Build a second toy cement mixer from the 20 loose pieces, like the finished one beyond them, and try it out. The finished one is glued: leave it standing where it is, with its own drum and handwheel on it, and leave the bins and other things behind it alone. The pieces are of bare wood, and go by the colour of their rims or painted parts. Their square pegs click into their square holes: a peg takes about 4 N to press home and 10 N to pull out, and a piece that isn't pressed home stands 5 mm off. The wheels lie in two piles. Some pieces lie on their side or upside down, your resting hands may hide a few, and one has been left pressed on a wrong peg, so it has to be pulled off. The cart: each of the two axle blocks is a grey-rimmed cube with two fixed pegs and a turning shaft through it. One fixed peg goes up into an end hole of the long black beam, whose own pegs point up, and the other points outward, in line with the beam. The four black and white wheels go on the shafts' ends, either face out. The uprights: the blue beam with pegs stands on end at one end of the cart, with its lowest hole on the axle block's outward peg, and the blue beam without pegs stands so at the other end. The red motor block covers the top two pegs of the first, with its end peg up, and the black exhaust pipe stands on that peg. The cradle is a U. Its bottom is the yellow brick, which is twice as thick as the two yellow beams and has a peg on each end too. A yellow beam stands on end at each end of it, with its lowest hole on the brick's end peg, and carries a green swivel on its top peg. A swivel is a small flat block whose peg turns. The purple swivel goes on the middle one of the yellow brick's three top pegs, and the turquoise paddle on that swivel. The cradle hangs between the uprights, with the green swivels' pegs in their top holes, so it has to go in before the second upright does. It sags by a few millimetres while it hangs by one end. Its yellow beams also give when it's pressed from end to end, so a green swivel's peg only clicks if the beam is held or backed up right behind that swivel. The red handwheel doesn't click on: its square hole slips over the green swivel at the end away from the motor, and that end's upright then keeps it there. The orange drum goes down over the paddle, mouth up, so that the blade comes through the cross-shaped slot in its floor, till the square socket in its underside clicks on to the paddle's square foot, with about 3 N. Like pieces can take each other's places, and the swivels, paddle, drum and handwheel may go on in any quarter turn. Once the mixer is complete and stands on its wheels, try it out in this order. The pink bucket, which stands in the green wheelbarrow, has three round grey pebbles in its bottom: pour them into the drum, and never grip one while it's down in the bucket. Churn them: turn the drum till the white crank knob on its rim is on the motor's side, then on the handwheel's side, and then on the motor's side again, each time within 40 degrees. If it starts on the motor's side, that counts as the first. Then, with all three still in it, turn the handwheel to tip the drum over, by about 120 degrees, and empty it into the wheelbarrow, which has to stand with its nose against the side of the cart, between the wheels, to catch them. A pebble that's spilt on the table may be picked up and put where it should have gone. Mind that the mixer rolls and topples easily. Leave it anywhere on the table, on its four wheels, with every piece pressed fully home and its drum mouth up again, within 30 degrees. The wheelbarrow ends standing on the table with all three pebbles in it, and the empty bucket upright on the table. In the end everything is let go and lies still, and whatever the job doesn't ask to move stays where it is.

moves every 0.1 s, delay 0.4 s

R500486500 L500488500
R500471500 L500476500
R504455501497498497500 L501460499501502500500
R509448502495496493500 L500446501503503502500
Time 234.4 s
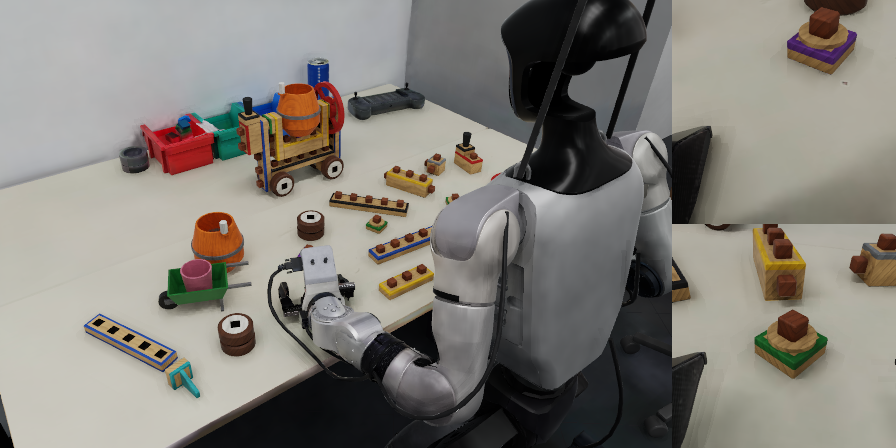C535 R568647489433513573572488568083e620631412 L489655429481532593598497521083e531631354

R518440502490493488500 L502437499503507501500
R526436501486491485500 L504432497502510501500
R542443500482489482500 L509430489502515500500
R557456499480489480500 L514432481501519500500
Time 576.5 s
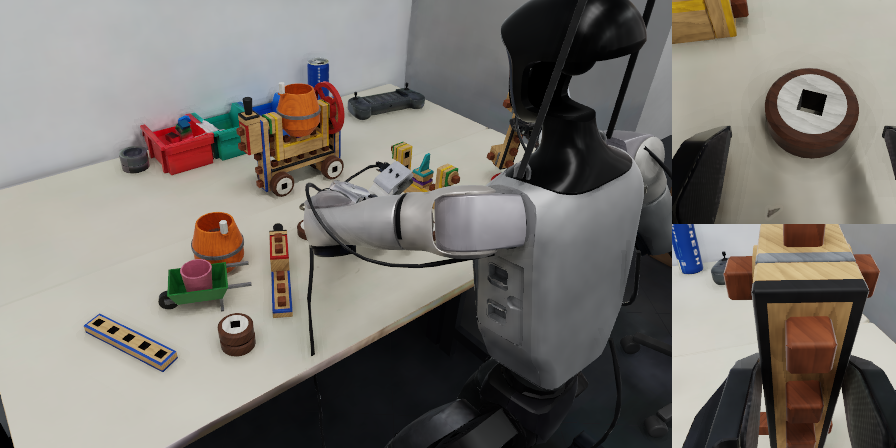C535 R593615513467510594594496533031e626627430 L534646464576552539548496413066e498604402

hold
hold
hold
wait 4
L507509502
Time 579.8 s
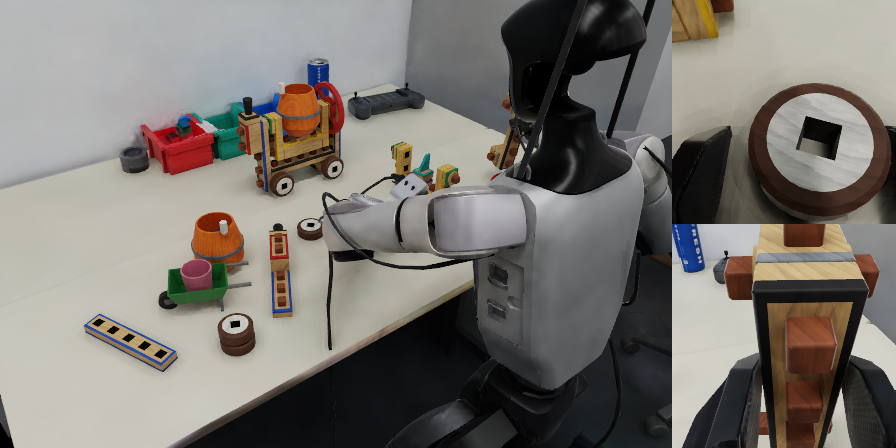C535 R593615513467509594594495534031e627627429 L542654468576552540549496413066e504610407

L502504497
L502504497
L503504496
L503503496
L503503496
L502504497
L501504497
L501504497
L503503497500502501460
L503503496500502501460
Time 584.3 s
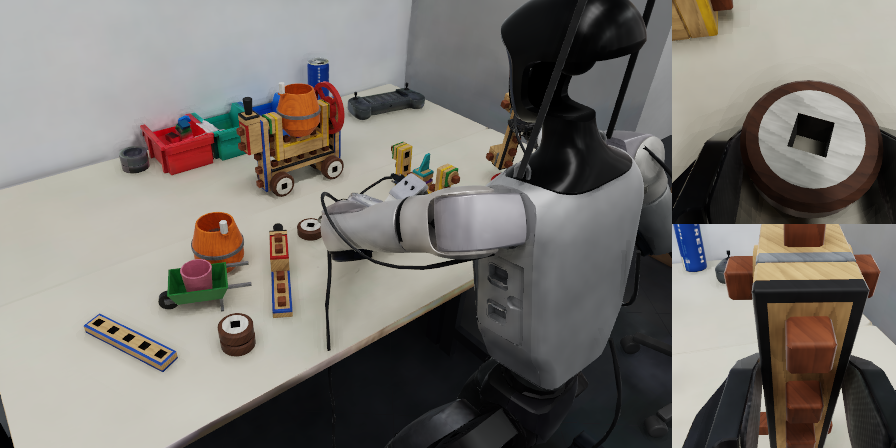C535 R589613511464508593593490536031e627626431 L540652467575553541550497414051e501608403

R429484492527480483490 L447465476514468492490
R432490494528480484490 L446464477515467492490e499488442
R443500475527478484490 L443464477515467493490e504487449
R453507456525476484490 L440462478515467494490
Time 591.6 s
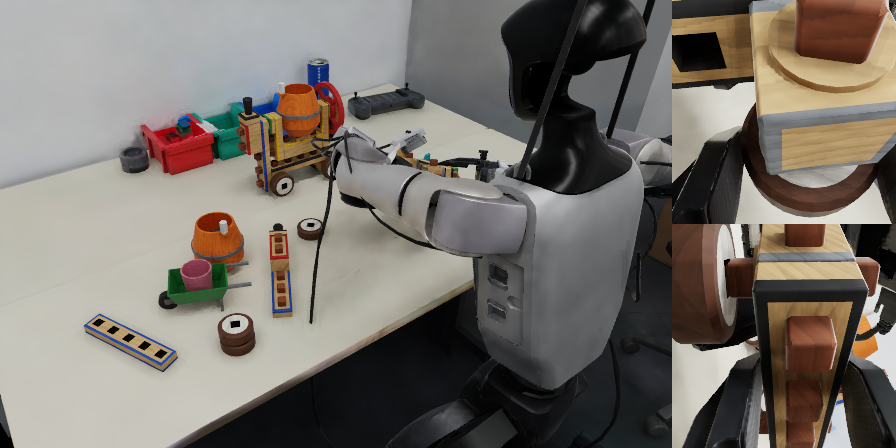C535 R544621468400494507508406533031e631610447 L541630458584551482507457410051e509594417

R500503499 L499498502e497504497
R500503499 L500498502e497504497
R500503499 L500498501
R500503499
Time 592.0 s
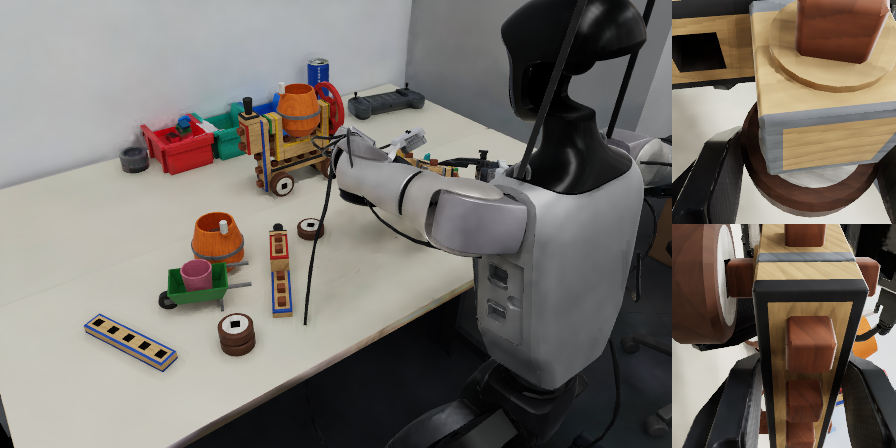C535 R544621468400494507508406533031e631610447 L541630458584551482507457410051e510594418

R500503498
R500502499
R500502499
R500502499
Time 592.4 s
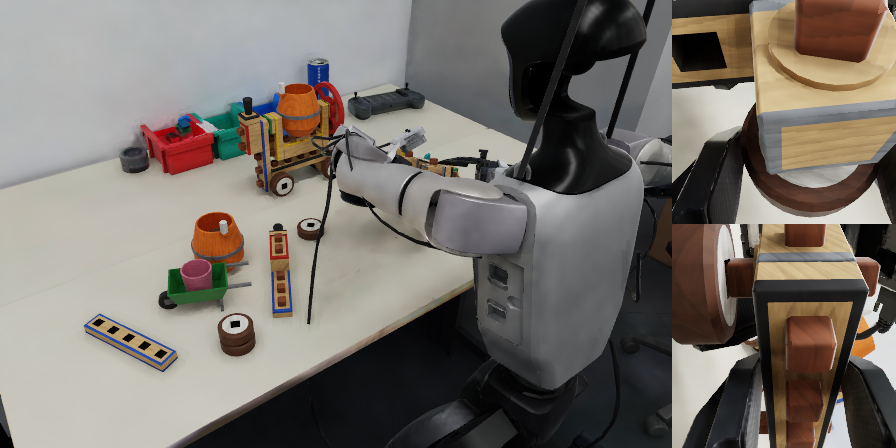C535 R544620468400493507509406533031e631610447 L541630458584551483507458410051e510594418

hold
hold
hold
hold
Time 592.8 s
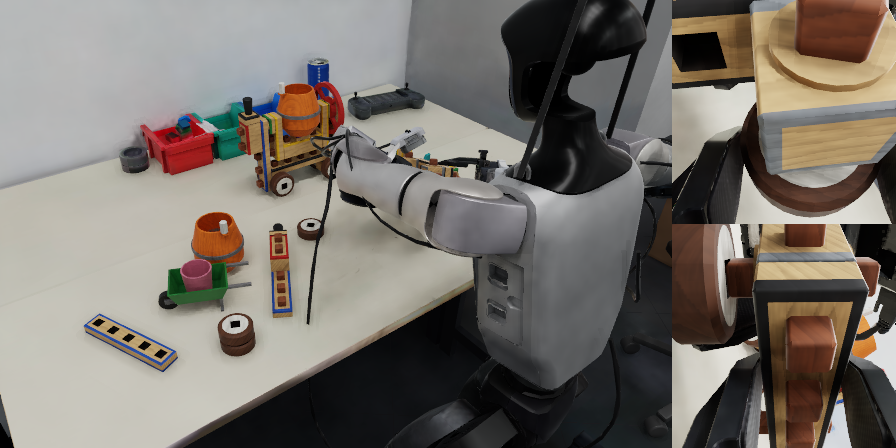C535 R544621468400494507508406533031e631610447 L541630458584551483507457410051e509594418

hold
L499500501501499501490
L498501501
L498502500501499502490
L498503500
L498504500501499503490
L498504500501498503490
L498503499
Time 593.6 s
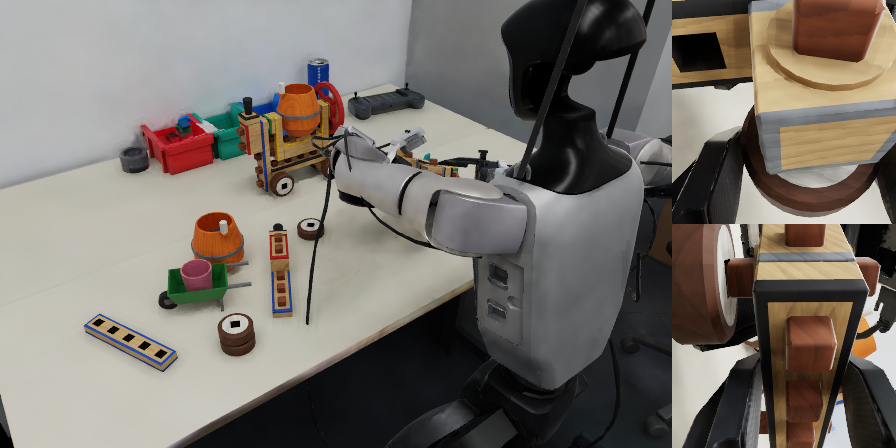C535 R544621468400493507508406533031e631610447 L541630458584551484508458410051e509594417

L498503499
R501497501 L498503499
R500495502 L498503500
R500496502 L498503499
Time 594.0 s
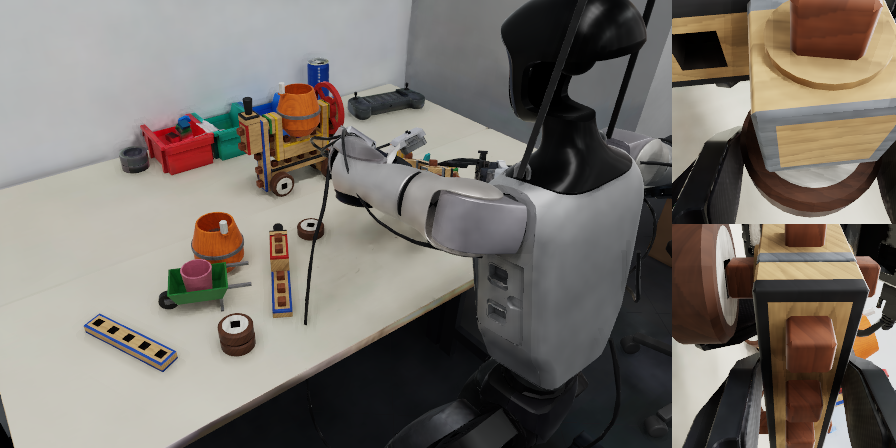C535 R544621468400495506507406533031e631610447 L541631458584553485509460409051e508593416

R500496501 L498503499
R500496501 L498503499
R500496501 L498503499
R500496502 L498503500
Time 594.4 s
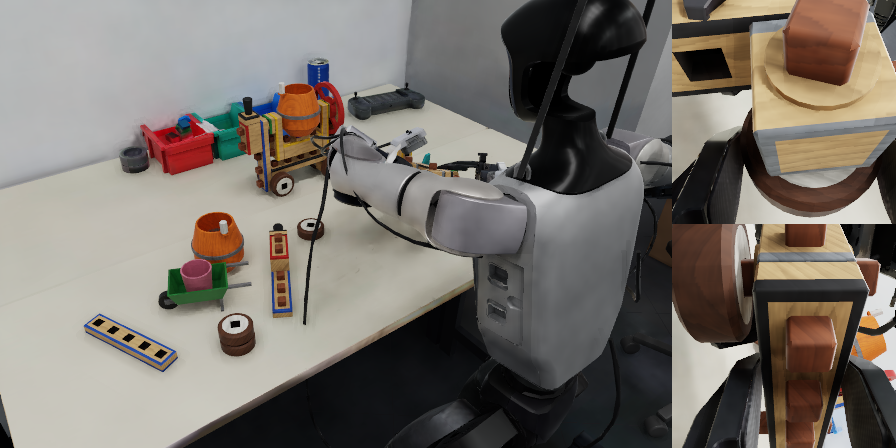C535 R544622467400496506506406534031e631610447 L541631458584553486510460409051e507593416

R500496502 L498503500
R500496501 L498503500
R500497501 L498503500
R500496501 L498503499
R500497501 L498503499
R500497501 L498502499
R500497501 L498502499
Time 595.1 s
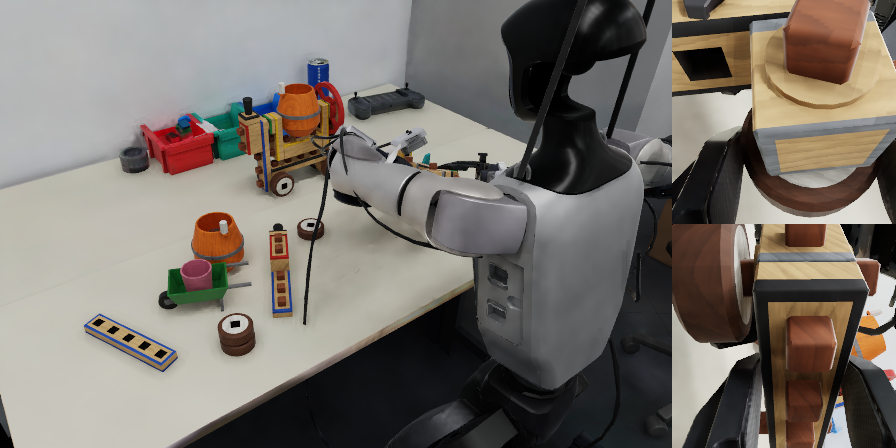C535 R544622467400496506506406534031e631610447 L541631458584553486510460409052e507593416

R500496501 L498502499
R500496501 L498502499
R500497501 L498502500
R500497501 L498502500
R500497501 L498502500
R500497501 L498502500
R500497501 L498502499
R500497501 L498502500
R500497501 L499502500
R500497501 L498502500
R500498501 L499502499
R500498501 L498502499
R500500500 L499499501
R501503499500500500490 L499497502
R501505498499500499490 L499495503500500499490
R501508497499500497490 L499494503
R501510497498500497490 L500492504
R502512496498499496490 L500490505
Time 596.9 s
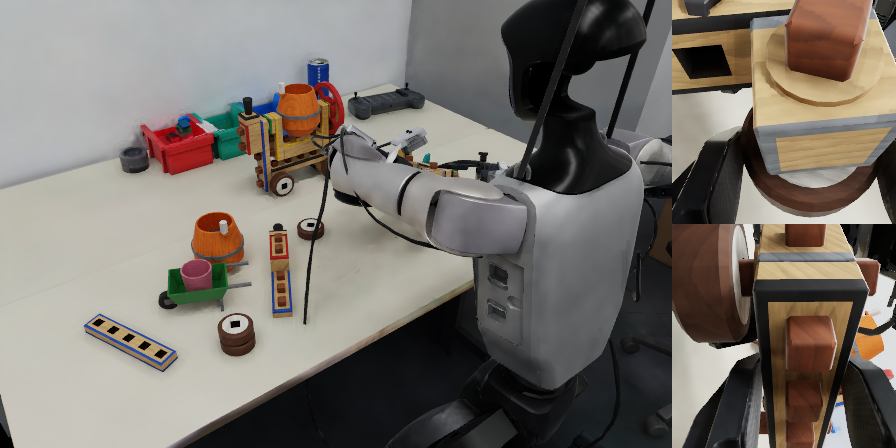C535 R544622467400495506507406533031e631610447 L541630458583553486510460409052e508593416

R502512496498499496490 L500492504
R502512496498499495490 L500494503
R501512495498499495490 L500495503
R501512495498499495490 L500495503
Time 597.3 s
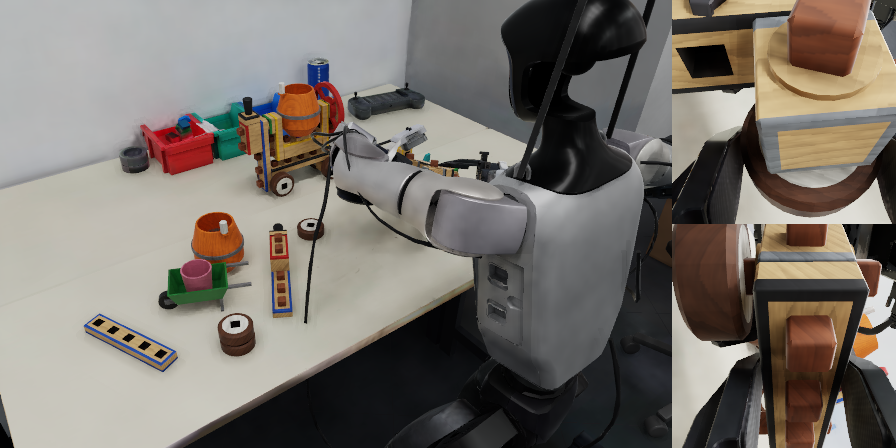C535 R545621468400493507509406533031e631610447 L541629459583553485509459409052e509593417

R501512495498499495490 L500495503
R501512495498498495490 L500495502
R501512495498498495490 L500495502
R502512495498498495490 L500495502
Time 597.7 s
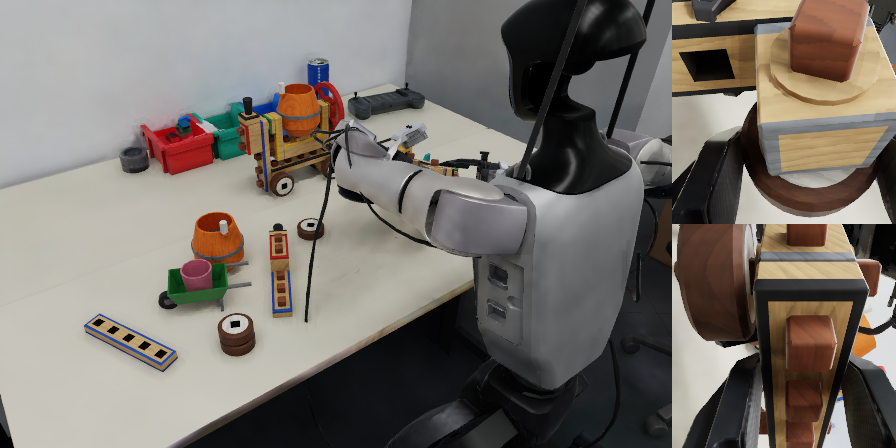C535 R545621468401493508509406533031e631610447 L541629459583553484509459409052e509592417

R502514495498499494490 L500494503502499497490
R503516494498499494490 L500492504502498496490
R502516494498498494490 L500493504501499498490
R502516494498498494490 L500493503499500501490
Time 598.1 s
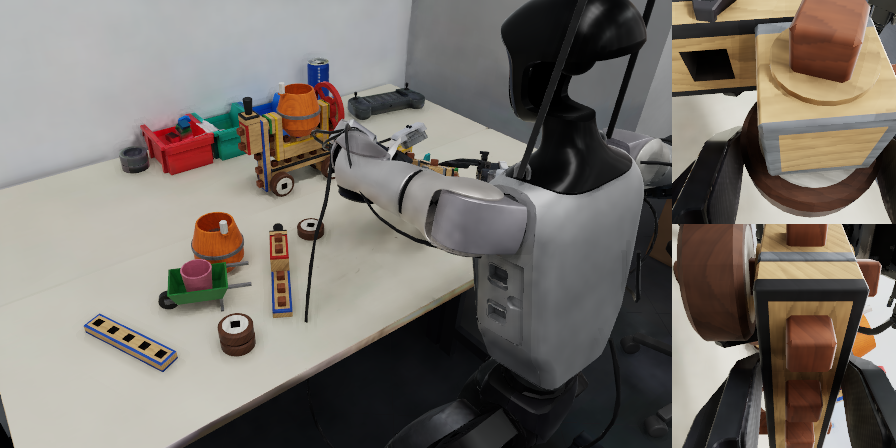C535 R545621468401493508509406533031e631610447 L541629459583553484509459409052e509592417

R502517494498498493490 L500494503501500502490
R502516494498498493490 L500495503504501503490
R502516494498498493490 L501495503506500499490
R502515494498498494490 L500495502507499497490
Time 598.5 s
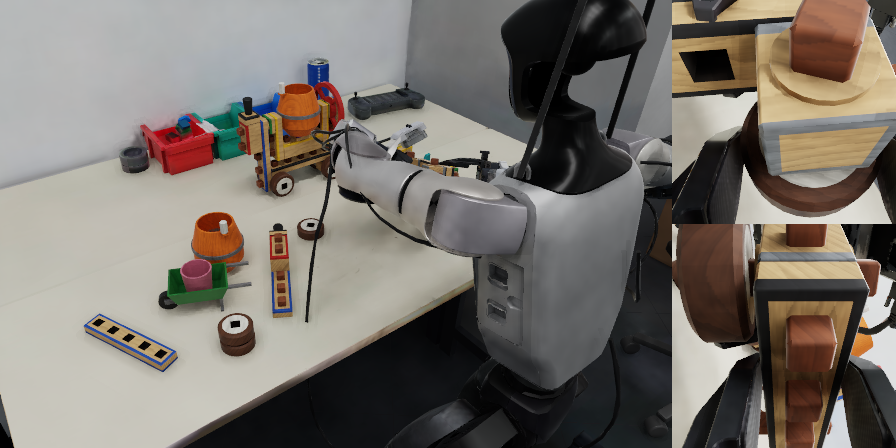C535 R545621468401492508510406533031e631610447 L541628459583553484509458410052e509592418

R502515494498498494490 L500495502504499496490
R502516494498498494490 L500495502500499497490
R502516496498499494490 L500495503
R502516496498499494490 L500495503
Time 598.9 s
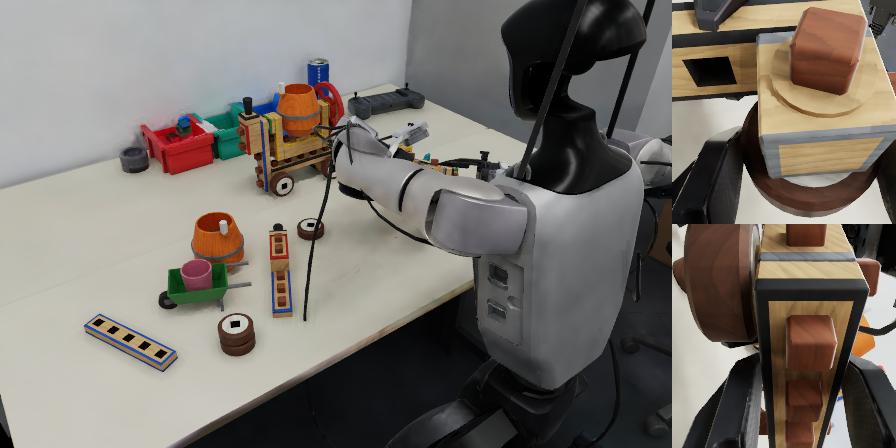C535 R545621468401493508509406533031e631610447 L541628459582555485510461409052e509591418

R502515495498499494490 L500495503
R502515495498499494490 L500495503
R502515495498499494490 L500495503
R502515494498498494490 L500495502
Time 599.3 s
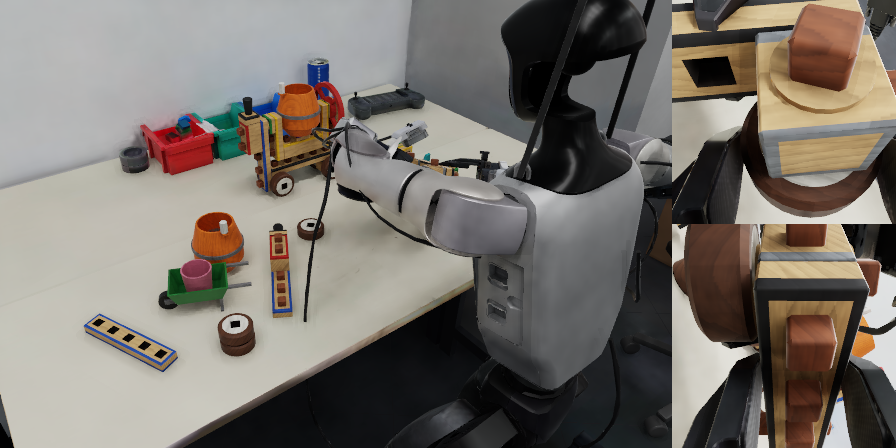C535 R545621468401493507509406533031e631610447 L541628459583554485509460409052e509592417

R502516494498498494490 L500495502
R502516494498498494490 L500495502
R501511496499499495490 L500498501
R500507497499499496490 L499501500500499499490
